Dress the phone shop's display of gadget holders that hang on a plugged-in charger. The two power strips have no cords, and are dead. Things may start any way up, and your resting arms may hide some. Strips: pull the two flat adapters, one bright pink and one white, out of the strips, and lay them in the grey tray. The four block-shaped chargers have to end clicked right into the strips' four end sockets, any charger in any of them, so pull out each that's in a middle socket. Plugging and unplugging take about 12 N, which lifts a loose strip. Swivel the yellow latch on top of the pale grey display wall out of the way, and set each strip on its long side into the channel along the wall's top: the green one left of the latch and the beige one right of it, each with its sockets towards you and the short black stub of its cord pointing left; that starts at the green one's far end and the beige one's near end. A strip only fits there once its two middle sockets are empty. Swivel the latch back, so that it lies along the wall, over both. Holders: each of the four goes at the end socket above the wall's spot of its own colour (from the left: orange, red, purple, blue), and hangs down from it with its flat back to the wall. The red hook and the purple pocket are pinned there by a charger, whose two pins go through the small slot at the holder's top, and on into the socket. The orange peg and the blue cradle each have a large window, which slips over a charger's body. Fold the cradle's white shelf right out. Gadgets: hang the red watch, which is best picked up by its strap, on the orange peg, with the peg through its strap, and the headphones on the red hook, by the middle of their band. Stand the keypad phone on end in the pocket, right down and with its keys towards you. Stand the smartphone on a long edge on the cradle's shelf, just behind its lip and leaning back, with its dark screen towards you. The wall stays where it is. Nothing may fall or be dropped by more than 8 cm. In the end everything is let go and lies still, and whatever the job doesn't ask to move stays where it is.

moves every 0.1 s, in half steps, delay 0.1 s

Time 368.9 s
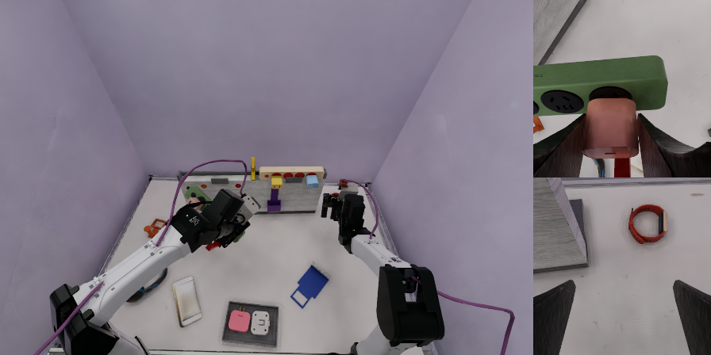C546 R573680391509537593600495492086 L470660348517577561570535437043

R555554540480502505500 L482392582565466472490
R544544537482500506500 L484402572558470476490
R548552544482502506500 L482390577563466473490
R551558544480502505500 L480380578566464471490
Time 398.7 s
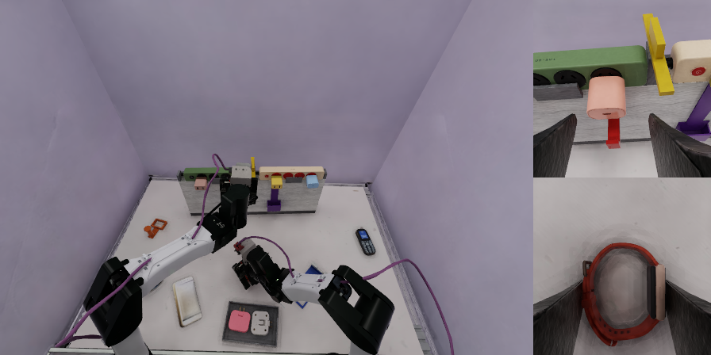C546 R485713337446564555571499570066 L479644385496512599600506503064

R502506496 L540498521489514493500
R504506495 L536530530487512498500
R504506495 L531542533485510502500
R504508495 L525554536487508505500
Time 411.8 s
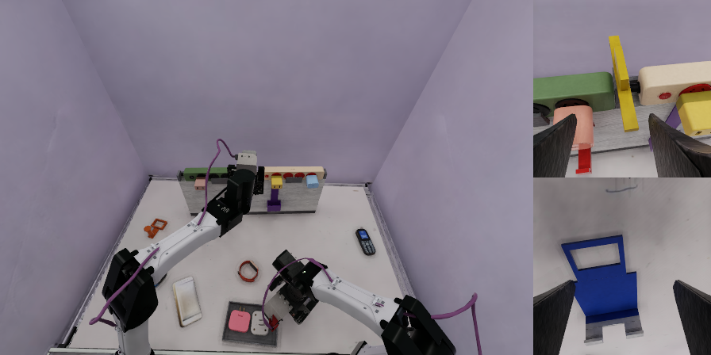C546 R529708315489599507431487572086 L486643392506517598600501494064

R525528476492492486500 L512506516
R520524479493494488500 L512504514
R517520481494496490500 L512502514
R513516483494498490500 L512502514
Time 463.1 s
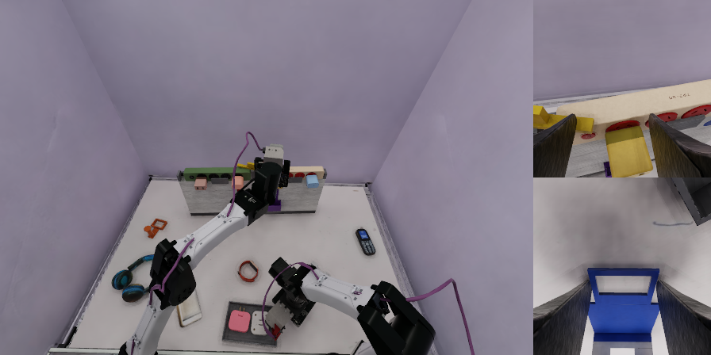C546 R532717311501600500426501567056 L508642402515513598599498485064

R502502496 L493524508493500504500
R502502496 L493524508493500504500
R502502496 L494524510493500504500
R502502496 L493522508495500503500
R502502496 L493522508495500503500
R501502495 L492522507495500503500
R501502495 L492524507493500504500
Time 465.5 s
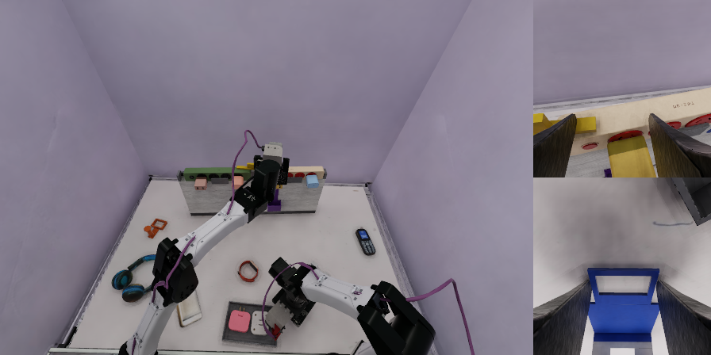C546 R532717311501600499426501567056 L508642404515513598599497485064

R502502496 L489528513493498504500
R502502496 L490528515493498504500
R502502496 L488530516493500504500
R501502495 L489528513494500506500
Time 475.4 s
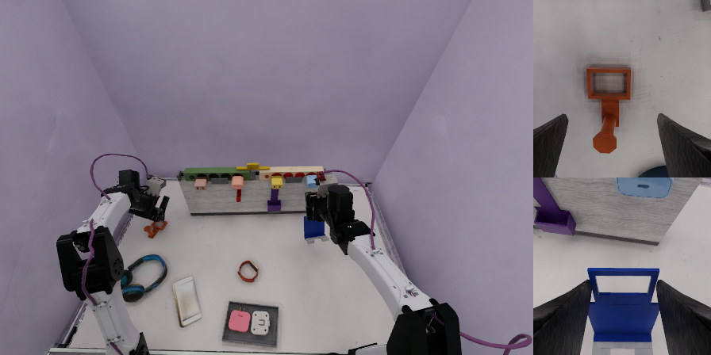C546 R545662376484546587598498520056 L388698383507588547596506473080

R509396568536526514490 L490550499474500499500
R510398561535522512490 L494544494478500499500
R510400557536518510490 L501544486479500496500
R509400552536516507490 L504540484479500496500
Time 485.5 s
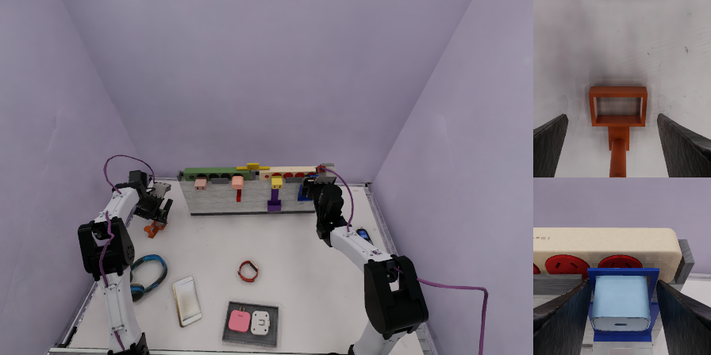C546 R545653402493500600600498507056 L385710387507594533596503472080

L504534486494500497500
L505532488494500497500
L505538488492500498500
L505544485491500496500
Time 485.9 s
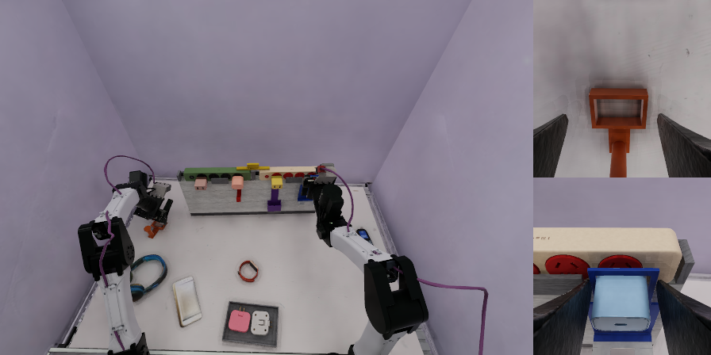C546 R545653402493500600600498507056 L385711387507594534596503472080

L504546484489500497500
L504546484489500497500
L504546484489500497500
L504546484489500497500
L504546484489500497500
L504542484491500496500
L505530485492500498500
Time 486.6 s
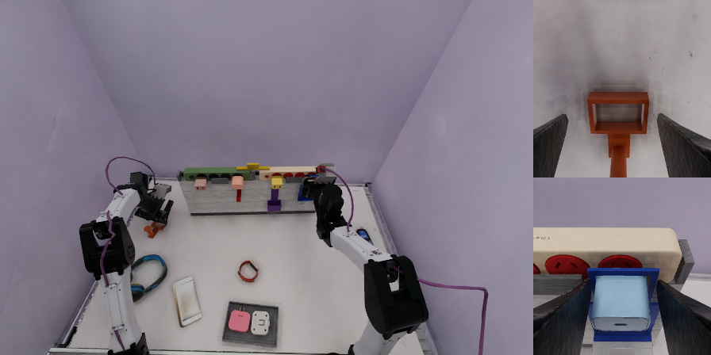C546 R545654402493500600600498507056 L385714386507594532596502472080

L502512492
hold
hold
L501502497500500500460
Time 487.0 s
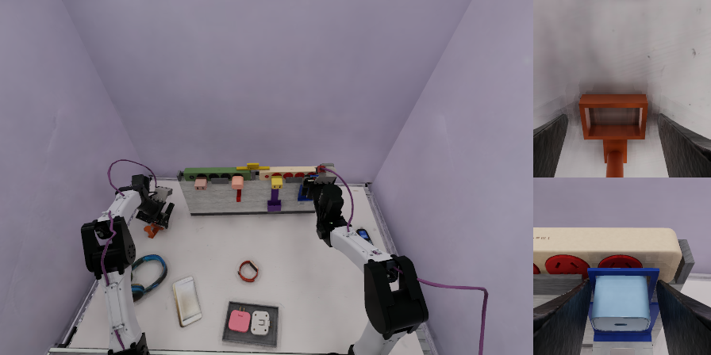C546 R545654402493500600600498507056 L386716385508595530596501472080

L501502497500500500460
L501502497500500500460
L498502497498500501460
L498502497498500501460
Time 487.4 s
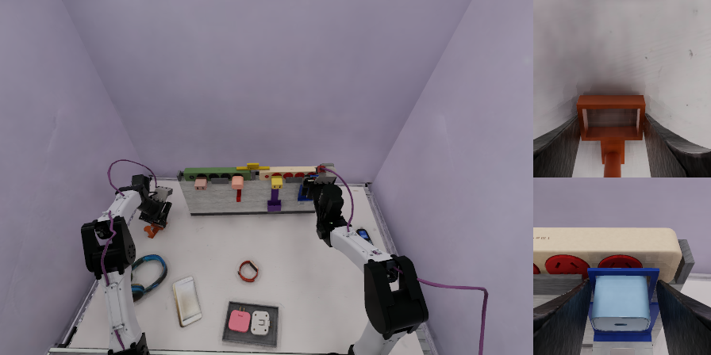C546 R545654402493500600600498507056 L386716385509595531596500473054

L498502497498500501460
L498502497
hold
L498502497
L498502497
L498502497
L498502497
L498502497
L498502497
R500502500500500500520 L498494497501500502490
R500502500500500500520 L499486498
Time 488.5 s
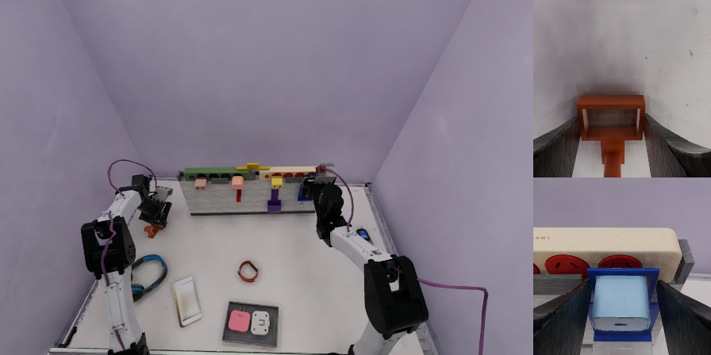C546 R545654402493500600600498507056 L386716385509595531596500473054

R500502500500500500519 L505470497507500500490
R500492500 L510456494513498502490
R499486491507500500500 L522436494521496500490
R501484481508500502500 L531418494527496498490
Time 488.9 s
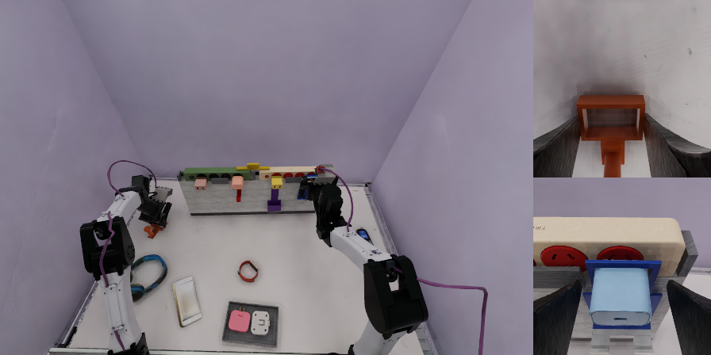C546 R545656401493503600600498507074 L387716384508594532596500473054

R506486458505500501500 L543394503537494500490
R508478438505500501500 L550374515548492500490
R520464426501498502500 L558362524558490497490
R528452424499498503500 L560360528562490496490
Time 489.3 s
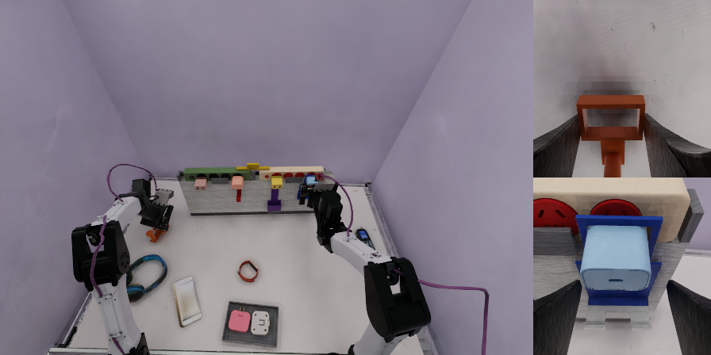C546 R546663396494510599600497507074 L393710379508592539597502476054

R544472440487498501500 L562366527563488494490
R555508452472498500500 L562372524562488492490
R567542468457498497500 L564374523562488492490
R566560471448496498500 L562370524563488494490
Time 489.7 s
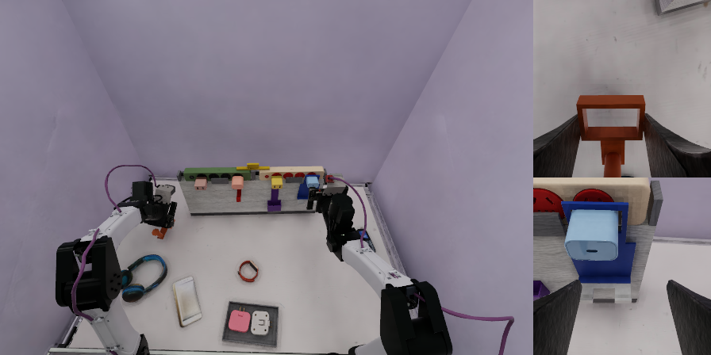C546 R554661388496517599600496505074 L403698377508581558598504481054

R559548475448492498500 L560368523563486494490
R556532481451490498500 L556364521566484494490
R557536483451490498500 L552364518566484494490
R556552481445488497500 L550364515565482493490
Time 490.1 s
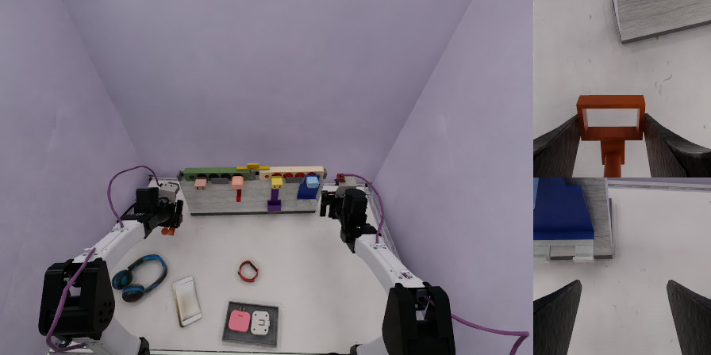C546 R566670385498542591600497504074 L414688376508567574599505485054

R557564474442488496500 L550362515565482493490
R557562471442488496500 L549362513565480493490
R557556471445488497500 L550362510564480491490
R560552472445488497500 L548362507564480491490
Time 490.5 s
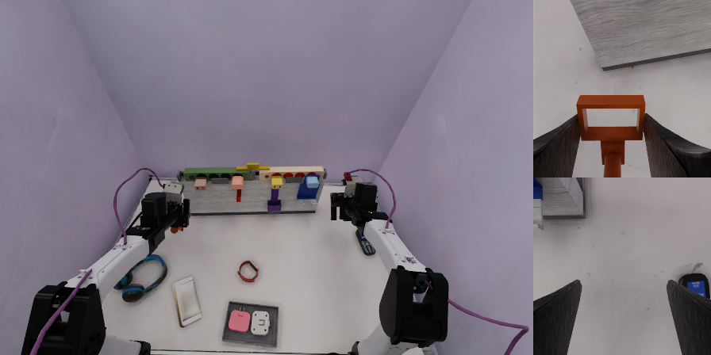C546 R577680382499566575600496505074 L424678375506550587599505490054

R560552472445488497500 L544360505563480489490
R561552469445490497500 L542360501563478489490
R561552465445490497500 L538362501562478487490
R561550462443490498500 L535366501562478487490
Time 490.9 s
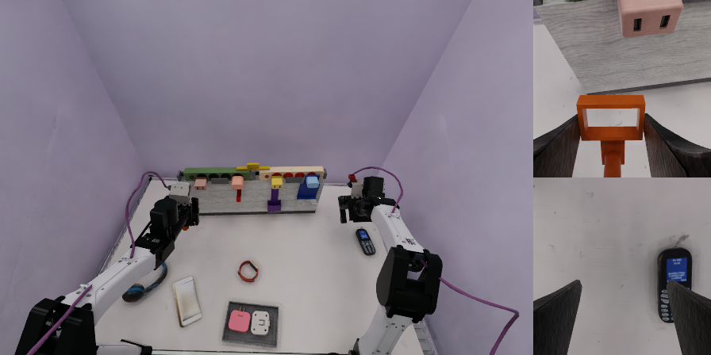C546 R588690380500584554600496507074 L434667375503531595600504495054

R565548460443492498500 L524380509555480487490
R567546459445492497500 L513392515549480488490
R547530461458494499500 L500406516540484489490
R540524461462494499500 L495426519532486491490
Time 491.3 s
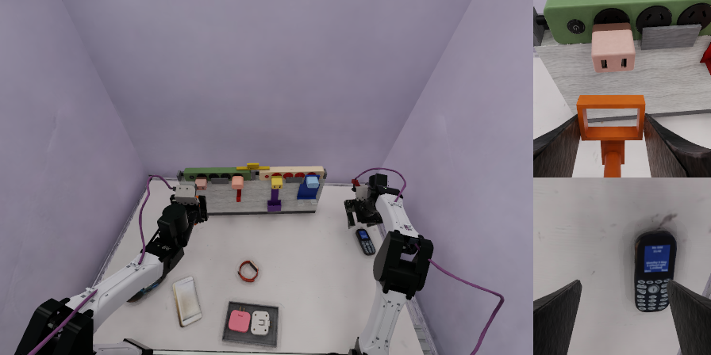C546 R598699378499595532600497510074 L441658375499513599600502500054

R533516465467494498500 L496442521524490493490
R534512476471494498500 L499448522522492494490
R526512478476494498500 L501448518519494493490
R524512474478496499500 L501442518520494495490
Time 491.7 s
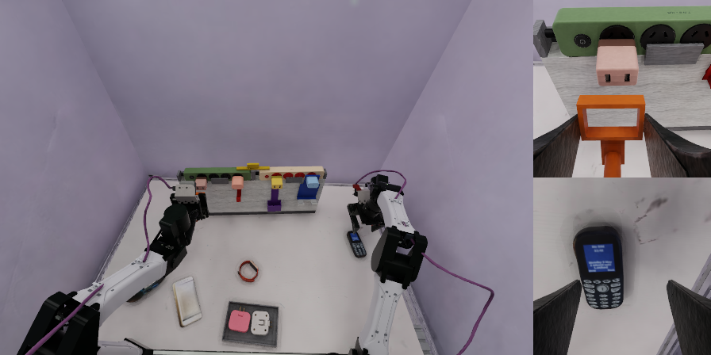C546 R603704376500599517599498511074 L441657377496509600600501504054

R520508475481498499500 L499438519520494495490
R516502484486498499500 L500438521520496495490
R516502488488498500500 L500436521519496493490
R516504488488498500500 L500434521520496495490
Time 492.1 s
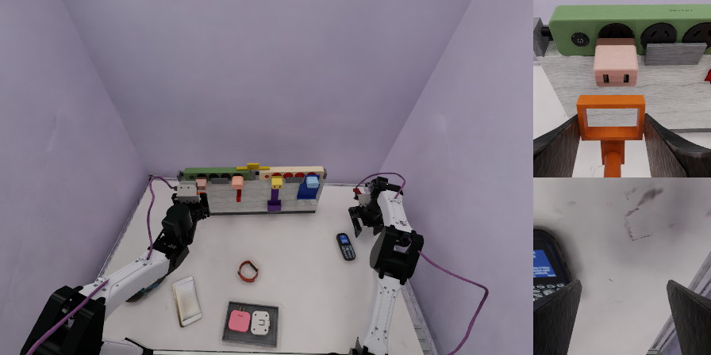C546 R606707374501600509599498512074 L441658379495508600600501505054

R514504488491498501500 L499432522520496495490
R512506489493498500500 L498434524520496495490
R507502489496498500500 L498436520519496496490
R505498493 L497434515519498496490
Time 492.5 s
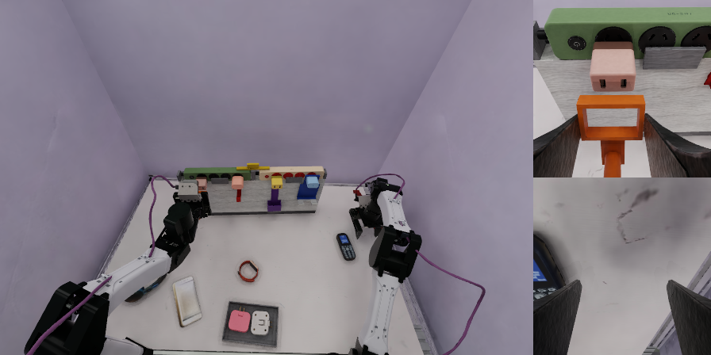C546 R607709373501600505599498512074 L441658380495508600600501505054

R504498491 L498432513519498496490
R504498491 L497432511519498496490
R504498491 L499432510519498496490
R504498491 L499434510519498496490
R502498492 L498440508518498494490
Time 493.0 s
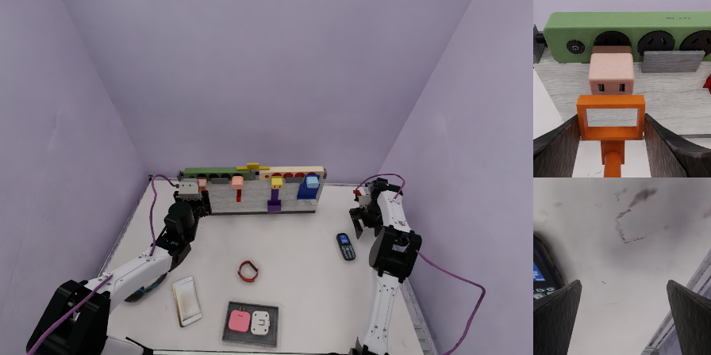C546 R607709373502600505599498512074 L442657381495506600600500505054

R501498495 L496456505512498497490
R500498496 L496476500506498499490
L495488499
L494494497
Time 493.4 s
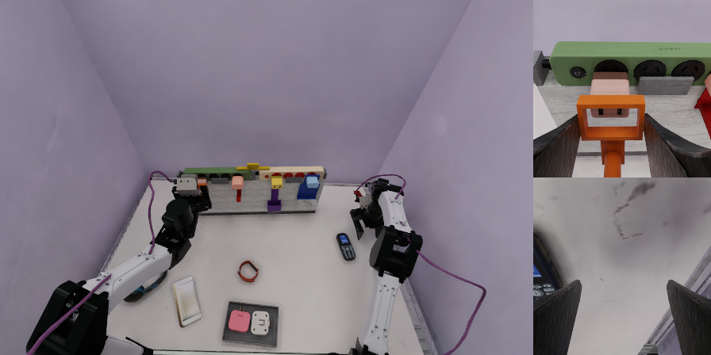C546 R608709372501600504599498513074 L442651383495500600600499505054

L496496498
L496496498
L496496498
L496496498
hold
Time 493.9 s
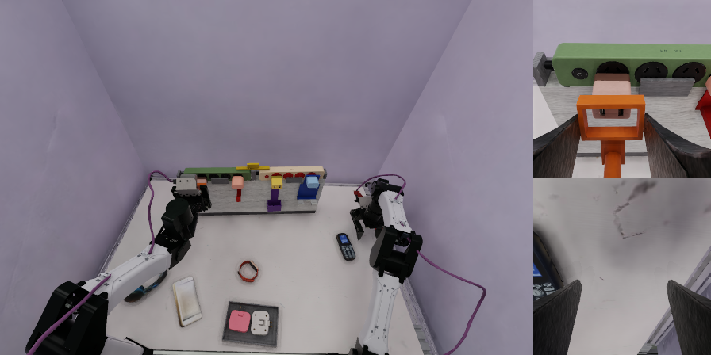C546 R608709372501600504599498513074 L442650383495500600600498505054

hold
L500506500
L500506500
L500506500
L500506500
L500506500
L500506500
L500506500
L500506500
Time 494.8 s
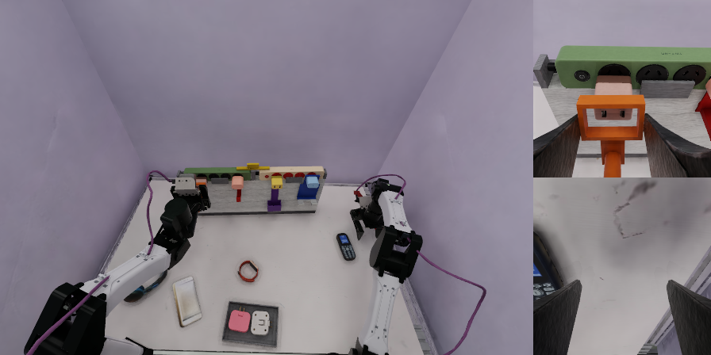C546 R608709372501600504599498513074 L441650382495500600600498505054

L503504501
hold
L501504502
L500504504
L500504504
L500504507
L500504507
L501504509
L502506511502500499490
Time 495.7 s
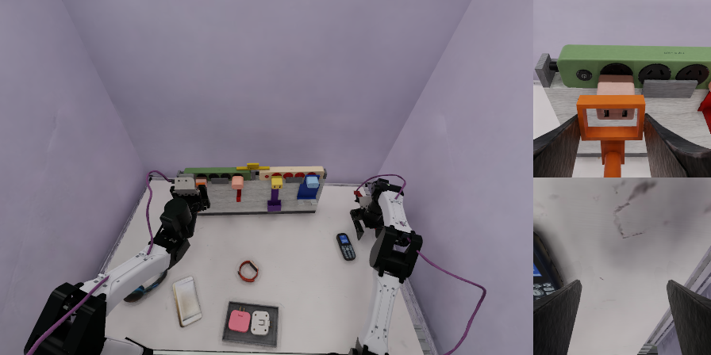C546 R608709372501600504599498513074 L441650382494500600600498506054

L503506510
L503508512
L503508512
L504514514
L506516515500502500490
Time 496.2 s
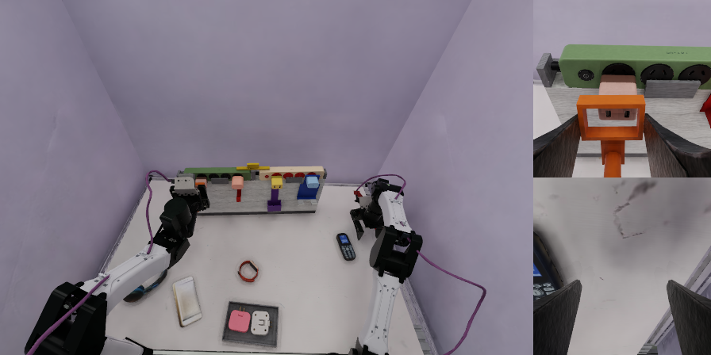C546 R608709372501600504599498513074 L440650383494500600600499506054

L506518515498502501490
L506522515
L506522515498500501490
L505518513
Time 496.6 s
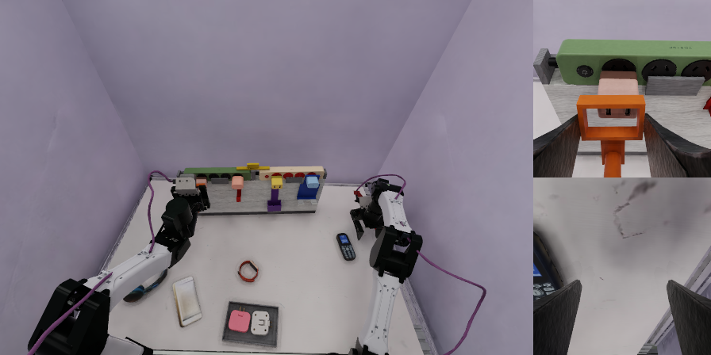C546 R608709372501600504599498513074 L440652384493502600600499507054

L507518512498502501490
L507516512
L508518514498502501490
L507518512
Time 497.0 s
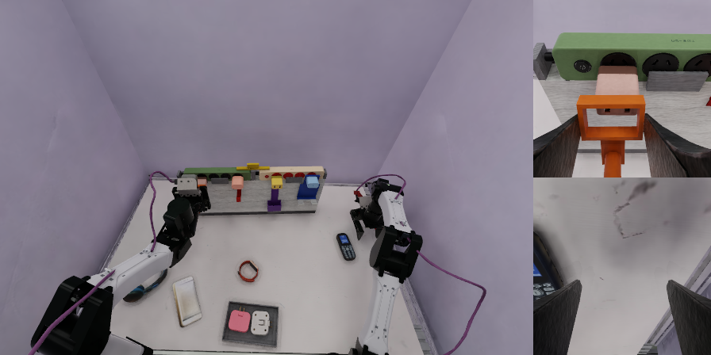C546 R608709372501600504599498513074 L440654384493503600600500507054

L507514512
L505516513507502500490
L505516516514500501490
L505518520526500501490
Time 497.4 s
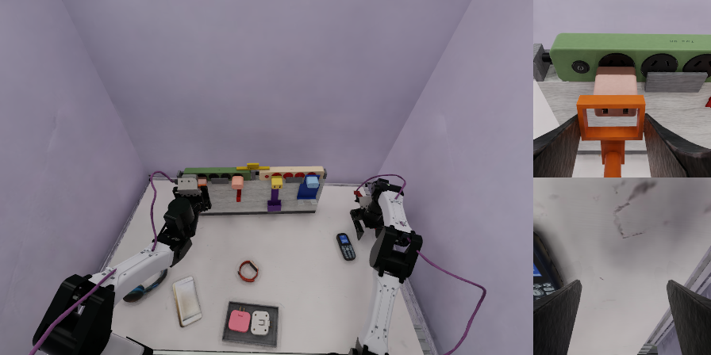C546 R608709372501600504599498513074 L441654385494502600600499506054

L501520518534500503490
L500520512528500505490
L499514510527502503490
L497514511523502503490
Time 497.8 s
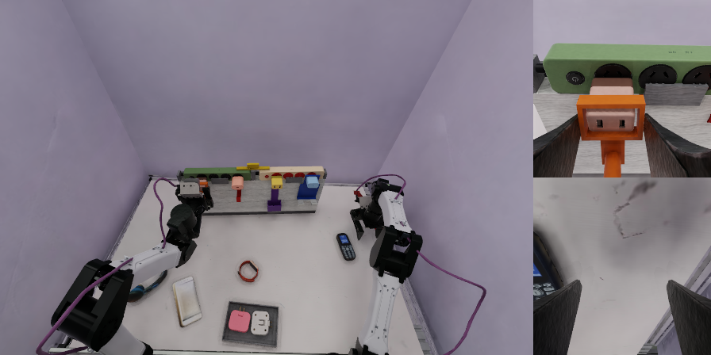C546 R608709372501600504599498513074 L441655388493488599600499507054

L498516513523502503490
L501518509519502505490
L502516508516502504490
L503516510515504505490
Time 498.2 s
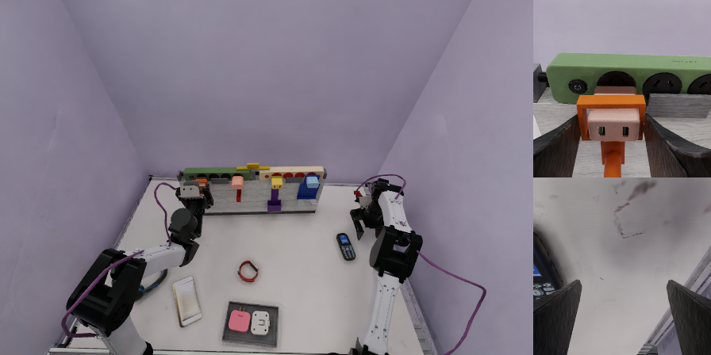C546 R608709372501600504599498513074 L440655391492478597600498508054

L503516512515504505490
L502516511512504505490
L503514512507504505490
L503510517505502504490
